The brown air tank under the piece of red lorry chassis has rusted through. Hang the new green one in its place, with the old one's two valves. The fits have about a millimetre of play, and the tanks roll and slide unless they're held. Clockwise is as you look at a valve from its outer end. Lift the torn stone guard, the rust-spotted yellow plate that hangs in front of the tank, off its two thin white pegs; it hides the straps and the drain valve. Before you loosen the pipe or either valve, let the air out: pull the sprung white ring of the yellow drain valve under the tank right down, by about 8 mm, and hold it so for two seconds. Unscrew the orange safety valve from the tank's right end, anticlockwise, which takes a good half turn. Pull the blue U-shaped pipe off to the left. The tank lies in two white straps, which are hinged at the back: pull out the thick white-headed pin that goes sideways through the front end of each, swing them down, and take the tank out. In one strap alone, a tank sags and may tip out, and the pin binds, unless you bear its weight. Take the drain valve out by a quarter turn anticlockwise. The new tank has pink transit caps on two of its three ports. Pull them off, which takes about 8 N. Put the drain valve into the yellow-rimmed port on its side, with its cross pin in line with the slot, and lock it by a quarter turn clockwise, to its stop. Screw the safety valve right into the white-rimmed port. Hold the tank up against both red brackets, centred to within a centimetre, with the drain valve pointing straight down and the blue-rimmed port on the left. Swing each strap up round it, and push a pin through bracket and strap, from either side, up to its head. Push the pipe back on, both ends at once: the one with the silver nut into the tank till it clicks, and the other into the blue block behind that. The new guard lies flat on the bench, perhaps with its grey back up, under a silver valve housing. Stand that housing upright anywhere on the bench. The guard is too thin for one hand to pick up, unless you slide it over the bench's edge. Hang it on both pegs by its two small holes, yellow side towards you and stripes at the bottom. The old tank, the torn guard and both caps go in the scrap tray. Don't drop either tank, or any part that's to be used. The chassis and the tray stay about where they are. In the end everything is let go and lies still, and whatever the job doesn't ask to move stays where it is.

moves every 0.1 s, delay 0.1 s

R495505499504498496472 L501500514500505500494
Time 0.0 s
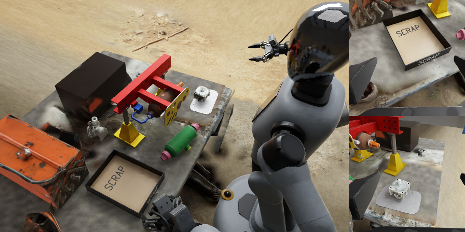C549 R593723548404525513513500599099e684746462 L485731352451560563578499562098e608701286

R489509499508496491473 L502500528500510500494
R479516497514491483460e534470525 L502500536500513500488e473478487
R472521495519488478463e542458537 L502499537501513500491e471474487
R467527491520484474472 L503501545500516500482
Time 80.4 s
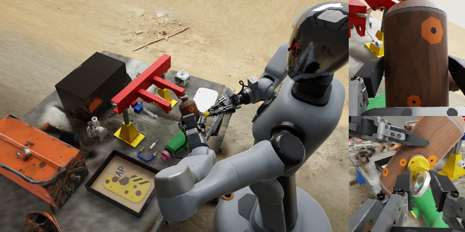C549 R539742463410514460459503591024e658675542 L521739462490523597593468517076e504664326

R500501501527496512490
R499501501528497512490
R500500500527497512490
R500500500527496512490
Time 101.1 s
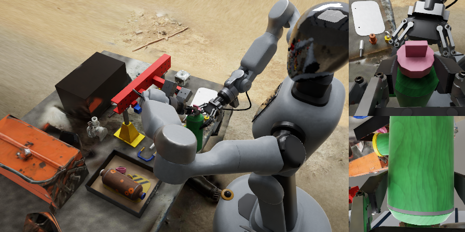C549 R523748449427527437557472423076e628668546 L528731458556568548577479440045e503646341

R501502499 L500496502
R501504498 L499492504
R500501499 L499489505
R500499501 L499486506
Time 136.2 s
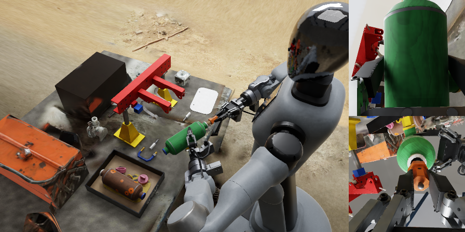C549 R546750459418515445549471418020e684695526 L523755445492520598529594483076e515678308

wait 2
R498501498493501495490
R496501496485502490490
R495500496482503489490
R495500497482503488490
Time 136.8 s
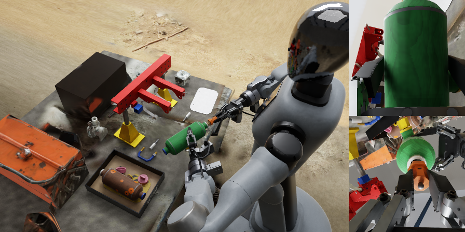C549 R545750458418515445544456422020e684697526 L523755445492520598529594483076e515678308

R496500497482503488490
R496499497483503489490
R497500497483503489490
R497500497484503489490
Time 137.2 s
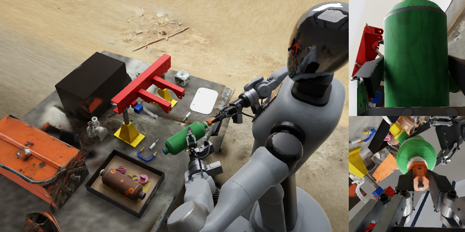C549 R544750457418515445530430435020e684701524 L523755445492520598529594483076e515678308

R498500498491502494490
hold
hold
hold
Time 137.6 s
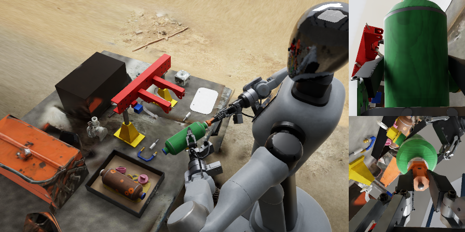C549 R543750456417515446523421443020e684702523 L523755445491520598529594483076e515678308

hold
R500499500492501495490
R500499500484502489490
R500499500475504483490
R500499499468506479490
R500499499466507477490
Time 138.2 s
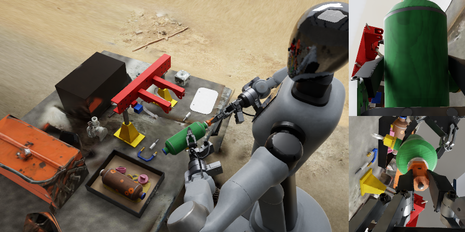C549 R543750456418515445504405468020e685703523 L523755445491520598529594483076e515678308

R500499499466506477490
R500499500465506477490e503505495
R499499500465506477490e503506495
R499499500466507477490
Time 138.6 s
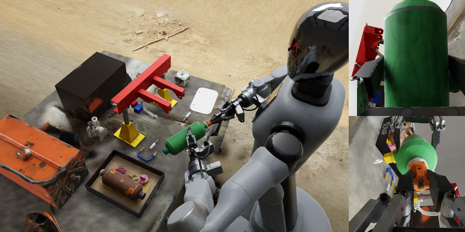C549 R543750456418515446469407521020e685704522 L523755445491520598529594483076e515678308

R499499500466506477490
R499499500466506477490
R499499501466506477490
R499500501466506477490e501503498
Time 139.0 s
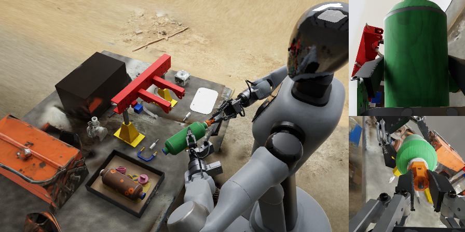C549 R542749456417516446447445565020e685704523 L523755445491520598529594483076e515678308

R499500501466506477490e503505495
R499501501465507477490
R499501501466507477490
R499501501466506477490
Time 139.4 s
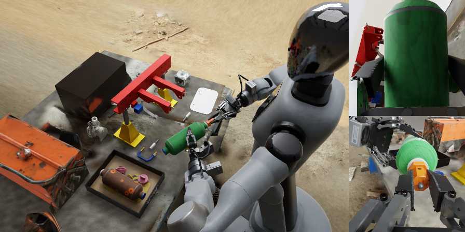C549 R541749457418516446446505584020e685705522 L523755445491520598529594483076e515678308

R499501500465506477490
R499501500465506477490e505510490
R500501500465506476490e507511488
R500501501465507477490
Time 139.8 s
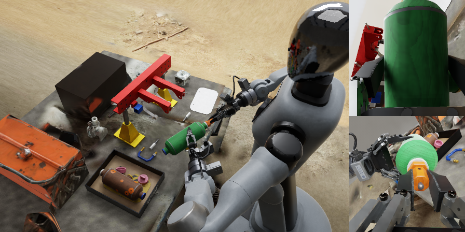C549 R541750457418516445466563570020e686707520 L523755445491520598529594483076e515678308

R500501500466507477490
R500501500466506477490
R500501499465506477490
R500502499465506477490e504508491
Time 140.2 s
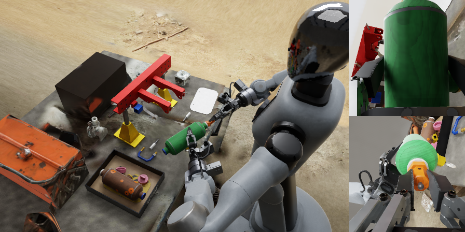C549 R541750457418516445500596529020e687710517 L523755445492520598529594483076e515678308

R500501499465506477490e502505494
R500501499466506477490
R501501499466506477490
R501501499474505483490
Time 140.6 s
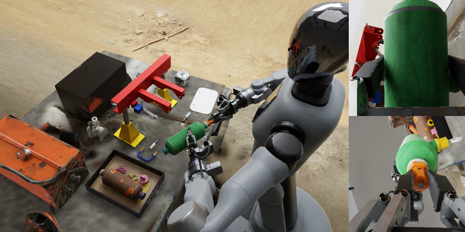C549 R541751457418516445534591476020e688712515 L523755445491520598529594483076e515678308

R501501499481503487490
R500501499490502493490
hold
hold
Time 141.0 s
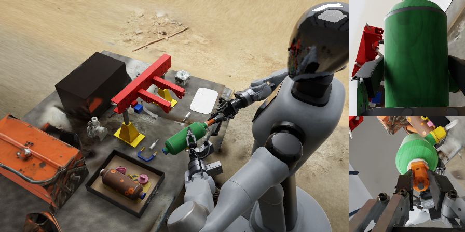C549 R541751457418516444545577455021e688711516 L523755445491520598529594483076e515678308

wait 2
R501500500500500500518
R501500500500500500518
R500500500500499500515
R500500500500500500505 L498501499
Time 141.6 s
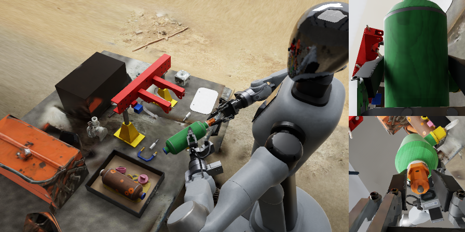C549 R541751457418516444545577455035e688711516 L524755445492520598529594484076e515678308

L497501499
L498501500
L498501500
R508498507 L498501499
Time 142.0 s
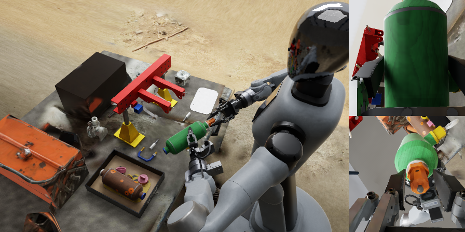C549 R541751456418516444545577455037e688710517 L524755445492520598529594484076e514678308

R517497513 L498501499
R521497514 L499501509499499501490
R521497513 L500501519498499503490
R516499514507498504500 L504499536498499505490
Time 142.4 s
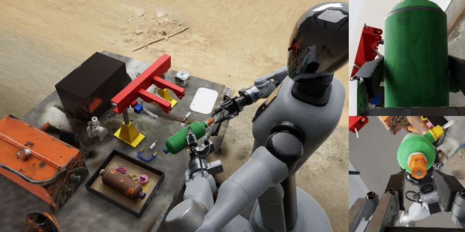C549 R547750461418515445545577455037e690700520 L523755447491521597528594483076e512679312

R512502515514498508500 L506500547497499506490
R513505526524498514486 L509499554497499506490
R518506534531497519486 L508499555497499507490
R521508542536497521486e519489483 L494500548497493505490e479513560
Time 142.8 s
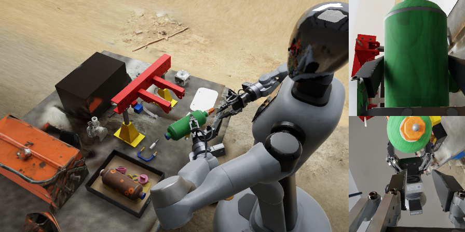C549 R553750468418516445532592479030e693692519 L526756466487525596521595478076e501683331

R522509545538498522494e517490483 L479502539498486503490e486515555
R522508545539497522500 L471503530500483503490
R522509546539497522500 L471503525501483502490
R508509541539497522500 L469504520500487501490
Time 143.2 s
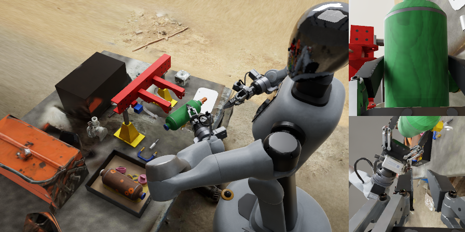C549 R562753484415517450498594534021e700691511 L519757481468527591523595480076e495689352

R496510535540497521500 L470500520500492503490
R474508524540496521500 L466499517500490502490
R458509518540496521500e477528518 L467495519501490502490
R451509513540495520500e472534518 L472489519501495503490
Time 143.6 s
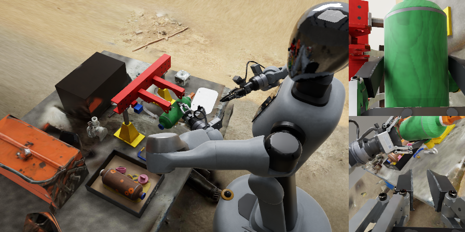C549 R557757496412518455471554579021e698697511 L509758488456527585525595483076e493684370

R450509513540496520500 L472490515500497502490e502472521
R450508514541496519500 L475486513e502466521
R450508514540496519500 L478483513
R450507514540495519500 L480486508
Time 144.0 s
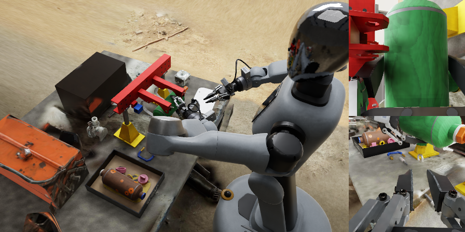C549 R538761501410519460457490590021e687712516 L501754494453527584525595484076e494675379

R449508515541496519500 L484488506e503478509
R449507516541496518500e461548488 L490491504e504480512
R449507515541496517500e458545487 L493494502
R451506516539497516500 L493498499
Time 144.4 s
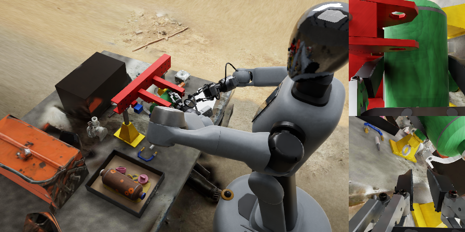C549 R518765505409518464462430561021e673730513 L498751496453527584525596484076e495668381

R455505514536497515500 L493499499
R467504511526498511500 L494498500e504488510
R477503508517498507500 L494498500e505486512
R489502505508499503500e490498508 L494496501
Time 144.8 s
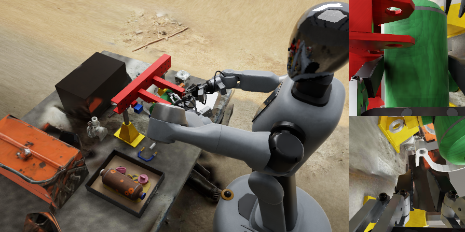C549 R503767509407517467476405520021e659740510 L498752496453527584525595484076e495666383

R495500503e497495508 L493497500
R500501503 L494498500
R500500503 L494498500
R499499503 L495498500
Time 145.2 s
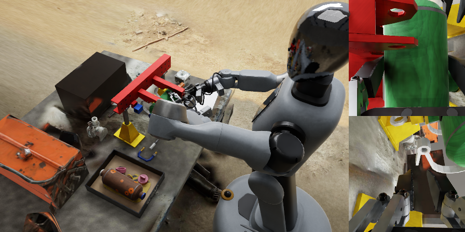C549 R501768510407517467477404516021e657740512 L497751496452526584524596484076e496665385

R499499502 L496499500
R499499503 L498499500
R500500503
R500500502
R499500502
R499500502
R500500502
R500499502
R500499502
R499499502
R499499502
R500499502
R500500502
R499499503
R499500503
R491501499 L500497499
R483502496 L500494499
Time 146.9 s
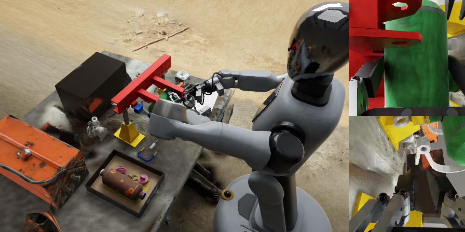C549 R500768510407517467477404516021e656740512 L496751496452526584524596484076e496664385

R476503493499501499500 L501492498
R474504493e478503504 L502493499e504486504
R476503494e479501506 L502496500e504487507
R479503495499500499500 L503498501
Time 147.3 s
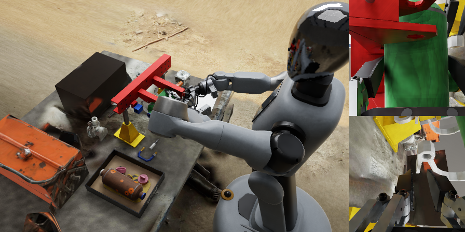C549 R492769506407517468476404517021e650743511 L496748495451526583524596484076e497661385

R488502499499501499479 L502498500
R495500500500501500479 L501498501
R499500502500500500487 L501498501
R499499502 L502498501
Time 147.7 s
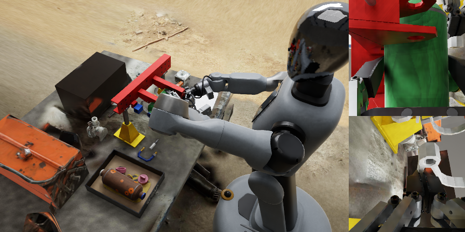C549 R488770505407518468475405518005e645743512 L496748495452526583524596484076e497660386

L502498501
L502498501
R504499498497501496496 L501498501
R508498495494501491496 L501498501
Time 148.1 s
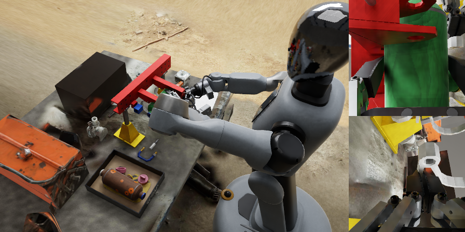C549 R488770505407519468474405519005e646743512 L496748495452526583524596484076e497660386

R513497492491500487496 L501498501
R516496490490500485496 L501498501e503494506
R517494489490500484495 L501498501e503493507
R516493489489500484495 L501498501
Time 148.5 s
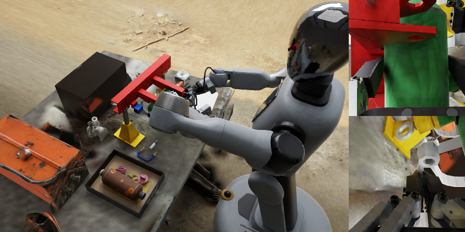C549 R493770501412532464457416531005e648740515 L496748495452527583524596484076e497659387

R515491490489500484496 L501498501
R515490490489500483496 L501498501
R514489491490500484496 L501498501
R514488491490500484496
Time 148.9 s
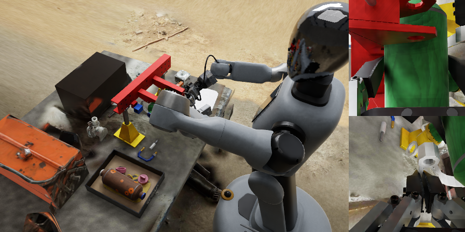C549 R500767497422546458438435544005e648736519 L496748495452527583524596484076e498658387

R513486492489500484496
R512485492489499484496
R511484493489499484496
R510484494489500483496
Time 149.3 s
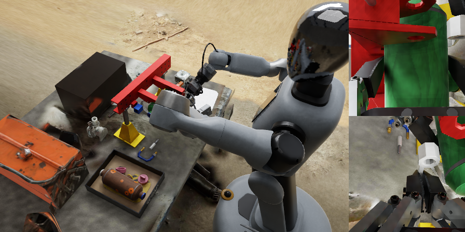C549 R506761493434556449425459552005e644733523 L496748495452527583524596484076e498658387

R509483495489500484496
R508483496490500484496 Le502496504
R505487497492500488496 Le502496504
R503490498494500491496
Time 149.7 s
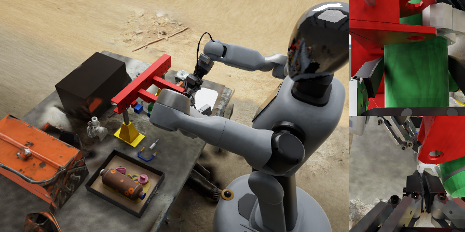C549 R510755490448561440419486556005e636729527 L496748495452527583524596484076e498658388

R502492499495500493496e494484512
R502492499496500493496e495481514
R502494500497500494496
R502493500496501494496
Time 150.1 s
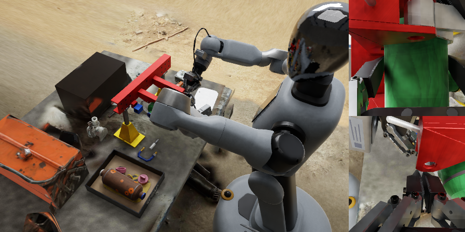C549 R511752490455561436418498557005e633725531 L496748495452527583524596484076e498657388

R501496500497501496514e498490507
R500498500499500499510e500491506
R500499501500500500507
hold
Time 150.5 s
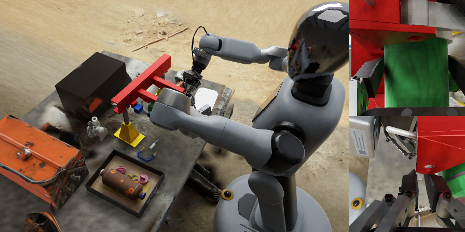C549 R511751489457561434418503557013e632722533 L496748495452527583524596484076e498657388

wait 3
R504493507
R509487514
R519493525503500499505
R528503530505500498505e527471514
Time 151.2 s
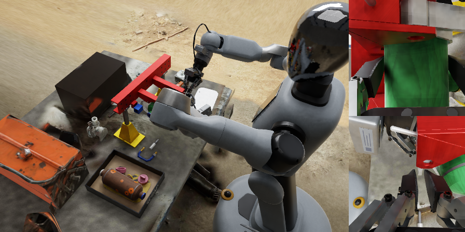C549 R514748493457562434418504557014e635719534 L496748495452527583524596484076e498657388

R534524530508500496515e532471512
R537542528511499494513
R523555518510499494509
R507561514510499494500
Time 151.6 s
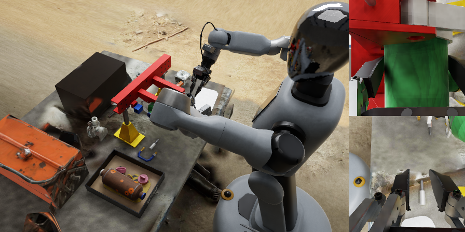C549 R526758505460571442418501557028e644712537 L496748495452527583524596484076e498657388

R494560507509499494500
R487556505508500494500
R488540504505500496500
R492528503503500497500
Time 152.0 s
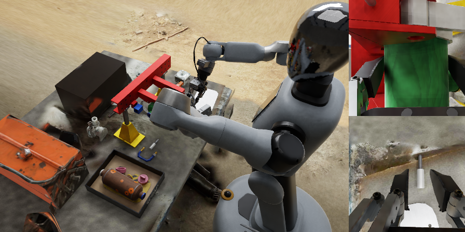C549 R524781508467580451417500556029e639716536 L496748495452527583524596484076e498657388

R496513504e493498501
R498504501e498496503
hold
hold
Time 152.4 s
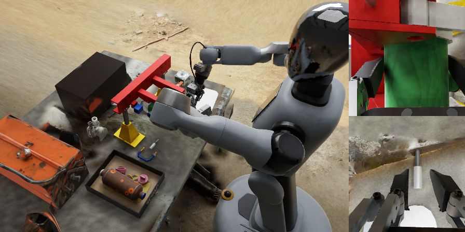C549 R522786509468582452418500557029e635717536 L496748495452527583524596484076e498657388

hold
R500509502
R500517502501499501500
R501526500
R502530499
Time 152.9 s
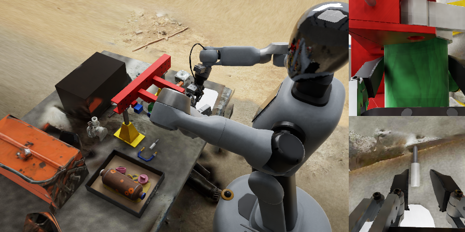C549 R521790510467582453417499556029e635718535 L496748495452527583524596484076e498657388

R502525500
R501518500
R500509500500500499471
R501504499500500500471
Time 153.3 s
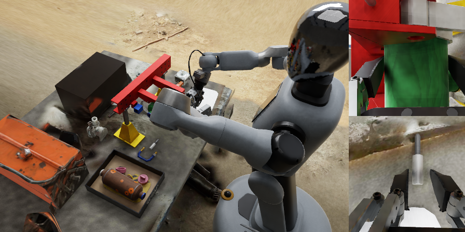C549 R521798510467582453417499556025e634720534 L496748495452527583524596484076e498657388

R501501499500500500480
R501501499500500500487
R501501499500500500487
R501501499500500499487
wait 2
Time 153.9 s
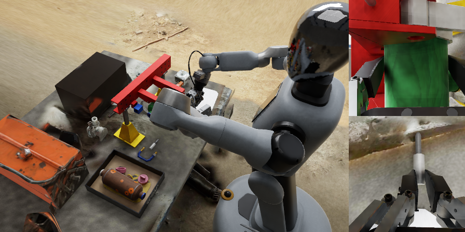C549 R522798509467582453417499556014e634720534 L496748495452527583524596484076e498657388

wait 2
R501490500
R501480500
R501463500
R501452501
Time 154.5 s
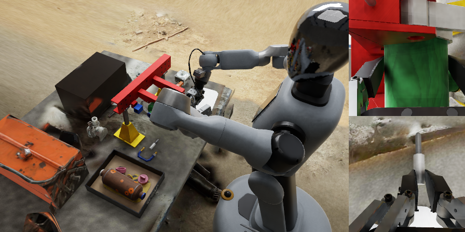C549 R523794509469583453417501556014e635718535 L496748495452527583524596484076e498657388

R506441501
R512436501
R511434500
R508433499
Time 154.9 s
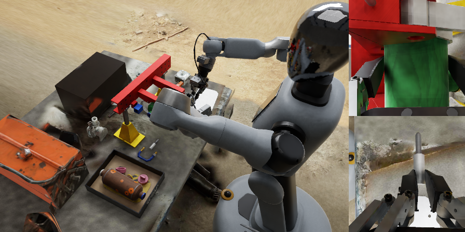C549 R527768510469583453417501556014e639709539 L496748495452527583524596484076e498657388

R494437495
R482441495e482478509
R481457494e482479508
R486472497
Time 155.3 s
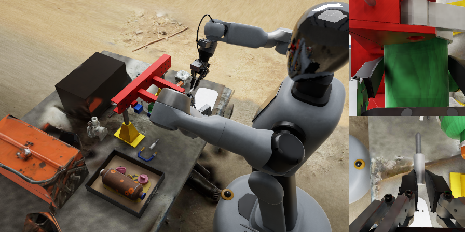C549 R524748508468582453417500556014e637703541 L496748495452527583524596484076e498657388

R494489498
R497496499
hold
hold
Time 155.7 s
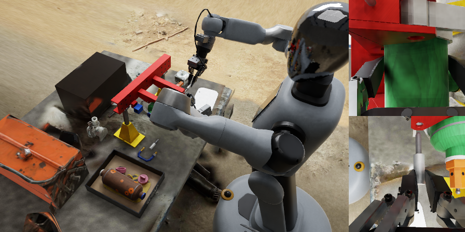C549 R521743507468582453417500556014e633700543 L496748495452527583524596484076e498657388

hold
R497501496500503501490
R494501492500504501490
R495501488
R494499488e497489503
R494500489e497485504
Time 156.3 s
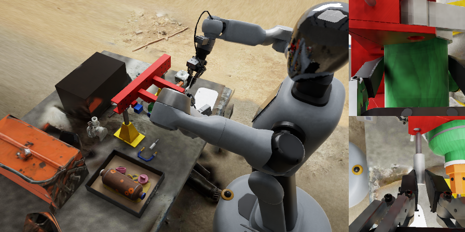C549 R519744505466582455419499559014e633700542 L496748495452527583524596484076e498657388

R493500488
R494500490
R498500497
hold
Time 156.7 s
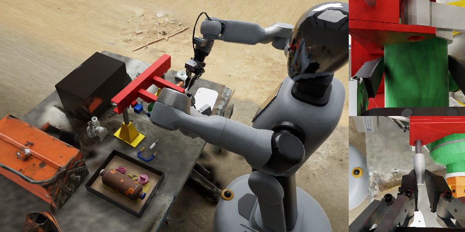C549 R518743502466582454419499559014e632697543 L496748495452527583524596484076e498657388

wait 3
R497500496
R495499492
R494499490
R494499491e495489503
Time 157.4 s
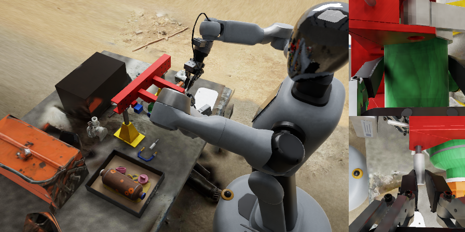C549 R516743500466582454419499559014e630697543 L496748495452527583524596484076e498657388

R496499494e497488503
hold
hold
hold
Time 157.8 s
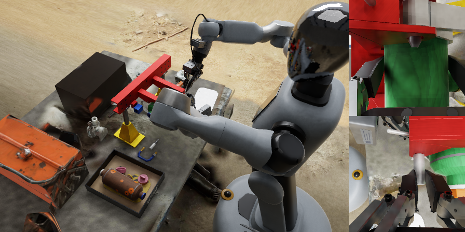C549 R515743498466582454419499559014e629695544 L496748495452527583524596484076e498657388

hold
R499500499499500500515
R499500499499500500515
R500500499500500500513
hold
